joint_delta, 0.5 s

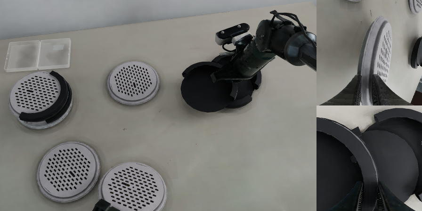R joints -1 113 -75 7 41 -21, 432 -294 77, 29 9 -95, 26 -97 -1, 18. L joints -85 87 -18 -77 -37 -60, 130 46 87, 60 -45 -66, 53 -38 75, 14. Camera 7 -28 709, 50 -8 -86, -16 -99 0

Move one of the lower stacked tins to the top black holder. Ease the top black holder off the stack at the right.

R603433620471436610482 L413489531422452492486
